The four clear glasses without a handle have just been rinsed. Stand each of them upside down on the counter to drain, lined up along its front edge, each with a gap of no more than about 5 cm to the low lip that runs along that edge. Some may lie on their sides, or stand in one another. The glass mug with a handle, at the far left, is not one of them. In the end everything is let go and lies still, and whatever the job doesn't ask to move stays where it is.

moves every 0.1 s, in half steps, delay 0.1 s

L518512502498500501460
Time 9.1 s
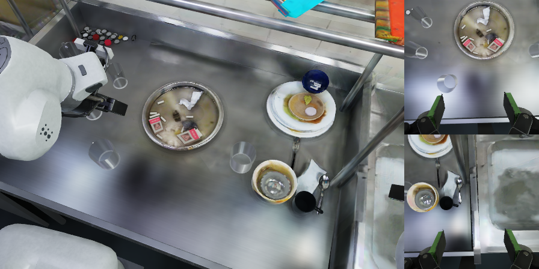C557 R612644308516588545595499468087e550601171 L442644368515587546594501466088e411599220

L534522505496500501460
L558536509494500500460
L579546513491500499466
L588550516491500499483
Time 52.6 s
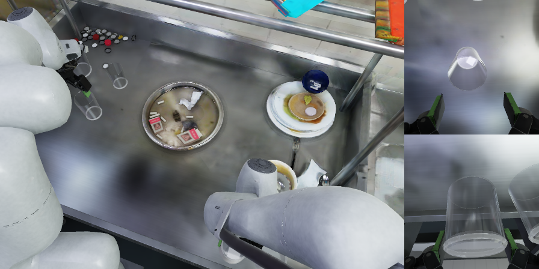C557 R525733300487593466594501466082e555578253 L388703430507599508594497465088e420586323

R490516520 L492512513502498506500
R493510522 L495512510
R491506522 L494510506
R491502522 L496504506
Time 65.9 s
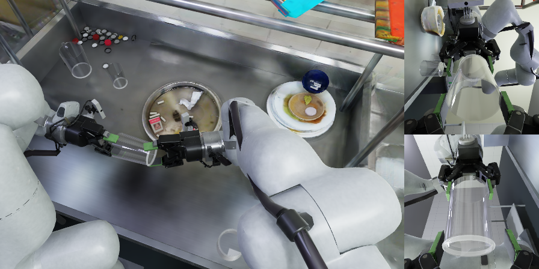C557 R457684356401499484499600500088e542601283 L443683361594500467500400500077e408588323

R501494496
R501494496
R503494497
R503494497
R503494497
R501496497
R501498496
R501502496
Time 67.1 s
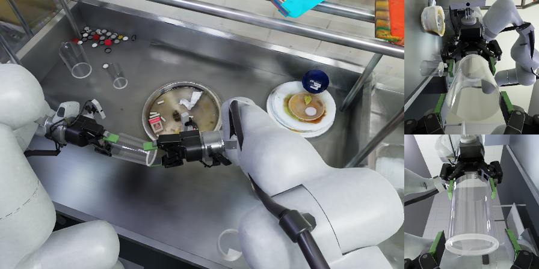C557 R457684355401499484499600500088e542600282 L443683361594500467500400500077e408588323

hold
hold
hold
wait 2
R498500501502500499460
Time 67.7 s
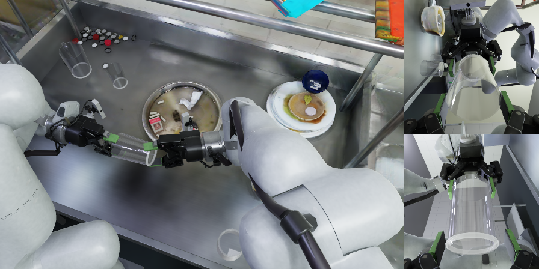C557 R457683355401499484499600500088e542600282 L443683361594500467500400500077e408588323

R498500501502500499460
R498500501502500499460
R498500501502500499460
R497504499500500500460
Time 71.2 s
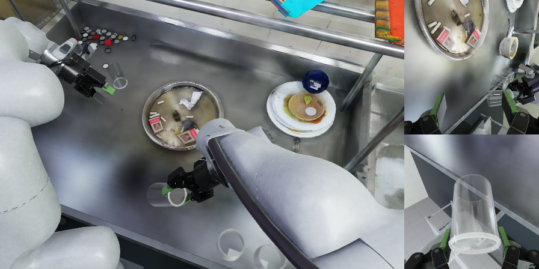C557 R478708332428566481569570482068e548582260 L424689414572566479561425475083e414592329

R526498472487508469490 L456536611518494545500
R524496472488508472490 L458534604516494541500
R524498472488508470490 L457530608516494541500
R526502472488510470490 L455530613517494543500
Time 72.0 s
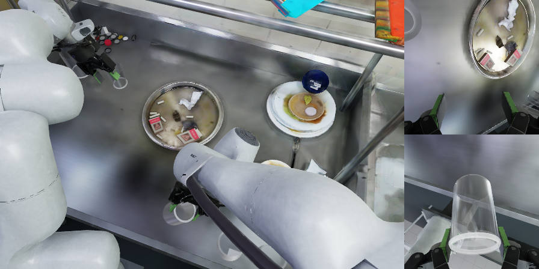C557 R486716322454585475588541475068e548581255 L419695439546588490583454468083e419597336

R525502474489510470490 L453522614519494542500
R526504472489510468490 L452524618519494542500
R526504476489510470490 L452522612520496540500
R524510477489510468490 L455522613521496541500
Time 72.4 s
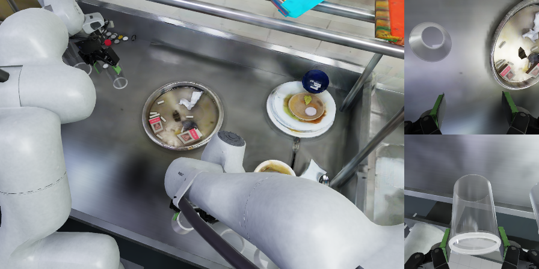C557 R489719317468591472593524473068e546581254 L415697452529596496590471466083e423602341

R525514481488510466490 L455522609521496541500
R523514486489510470490e487508511 L459518595519494536500
R518522492490510476490e483512517 L464518580519496529500
R514526497492508482490 L465520565517496524500
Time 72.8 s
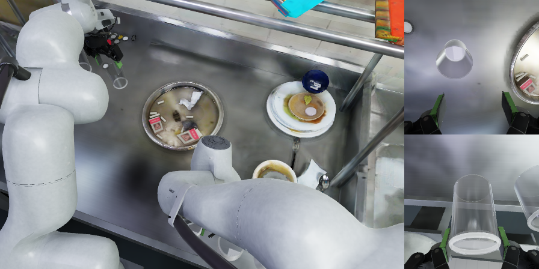C557 R493722312481593469595509471068e545581253 L413700463514599502593488465083e426607346

R514528504494508487490 L466518554515496520500
R512522509494508489490 L469514545512496517500
R507520514495508493490 L471506538511496513500
R502516518498508494490 L474502535510496511500
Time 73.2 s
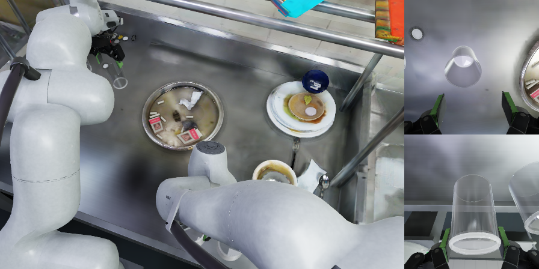C557 R494727310486593467595504471068e543582255 L412703466508600505594495465083e428610347

R499514522499508496490 L475500532510496509500
R497514522499508496490 L474500530510498509500
R496516520497508499490 L476502529510498509500
R495514521497508499490 L481502524508498506500
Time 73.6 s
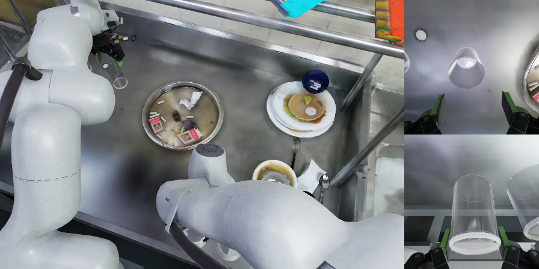C557 R496730310488594467596502471068e541583256 L410702468506600506594497466083e428611348

R493508522497508499490 L489502517506498504500
R490504520498508501490 L493502509
R490504520498508501490 L497500503
R490504520498508501490
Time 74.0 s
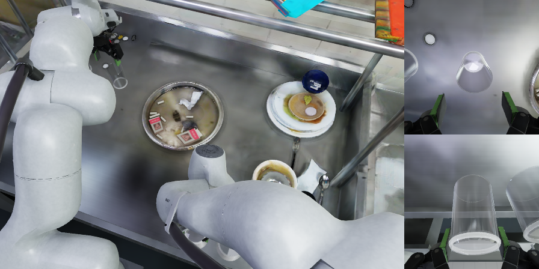C557 R496731310488594467596502470068e540584256 L409703471503600510594500466083e428612349

R490504520498508501490
R491504518498508501490
R494504513497506499490
R496504508
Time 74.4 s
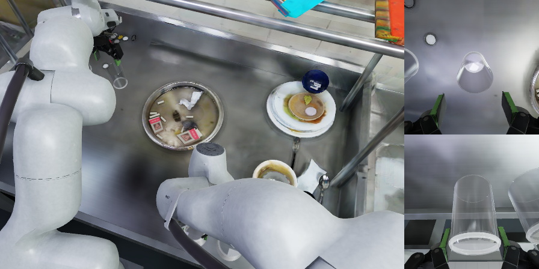C557 R495730312487594468595502468068e540584257 L408703471503599510594501466083e428612349

R499506503
R502506499
R503506497
R503506497
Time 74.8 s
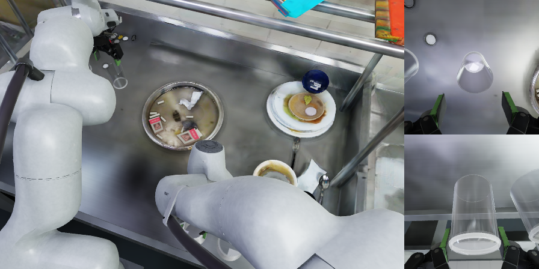C557 R494730313487593467594502467068e539585258 L408703471503599510594501466083e428612349

R503506497
R503506497
R503506497
R503506497
R503506497
R503506497
R503506497500500500518 L503516501
R503506497500500500518 L506534504
R505506496499500498518 L507558508
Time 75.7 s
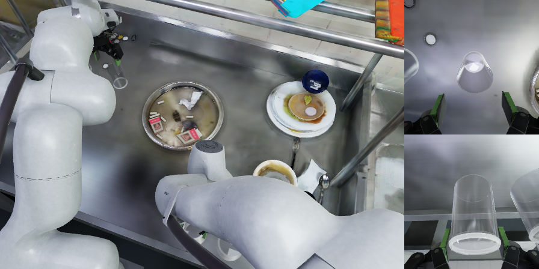C557 R494730313486593467594502467069e539585258 L408703471503600510594501466083e428613349

R505504496499498498516 L511576513
L512578515
R497492499 L511570513
R497488499 L509556514
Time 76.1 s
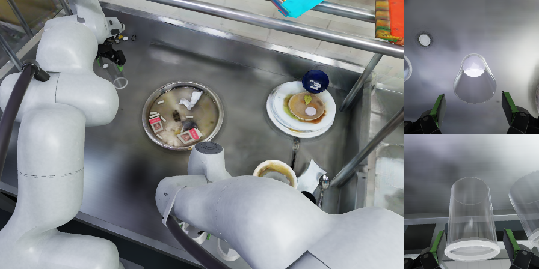C557 R495733312488593466594500467086e538586259 L409713471502600509594501466083e428616351

R499488498 L507542514
R501490497 L506526513
R501490496 L506514513
R501490496 L506506513
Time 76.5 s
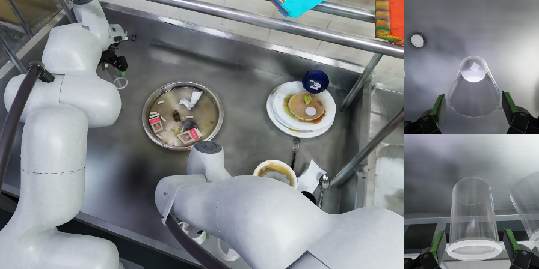C557 R495732313488593467594501467086e538586259 L409719471501600509594502466083e428619352

R502490495 L506504513
R502476493 L506504513502500495460
R503462490 L506506511501500496460
R505444485 L503506509501500496460
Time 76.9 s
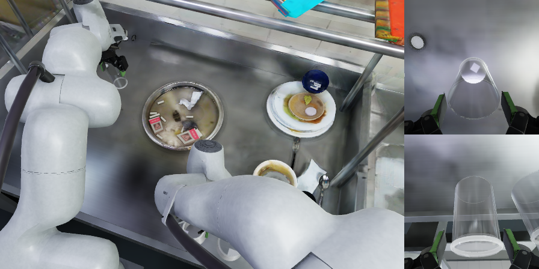C557 R494730313487593467594502467086e539585258 L410719472502600509594502466076e428619352

R509430484 L502506506501498496460
R507416485 L503506501499500496460
R504408486500502500500 L504506499499500498460
R495422493503502514500 L502486495
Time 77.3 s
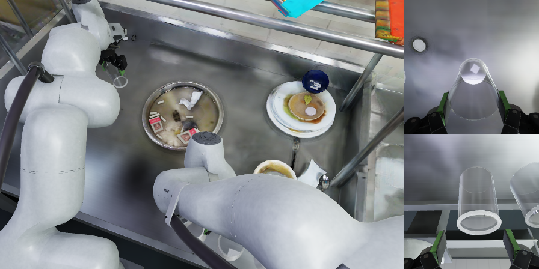C557 R492720313486593467595503469086e545582255 L409718473503599510594501467071e427620353

R491440499507502527500 L503464490
R489460504507500533500 L503434484
R482474510509500539500 L504406475
R486484513509500533500 L502398470
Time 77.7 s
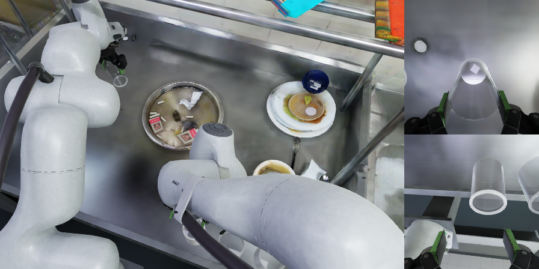C557 R489710314474592470594516469086e552578250 L410717474503599511594501467071e427619352

R481484519511500537500 L509400446492500490490
R474480524513500542500 L513410421487502481490
R473478526513500542500 L519432398484502472490
R478480527512500540500 L528448385484504465490
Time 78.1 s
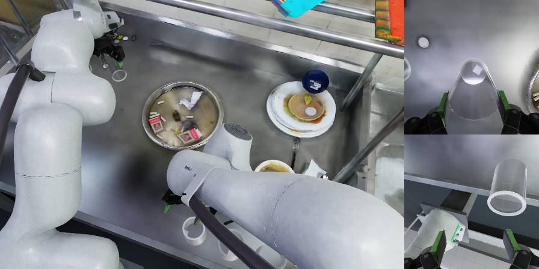C557 R484706317456586474589537472086e554577250 L411706471508599508594495467071e426614349

R481480524510502535500 L533458381486506465490
R480482522510502535500 L538462377486506465490
R479482520510500535500 L541462374486508465490
R481484517507500533500 L541460375486508465490
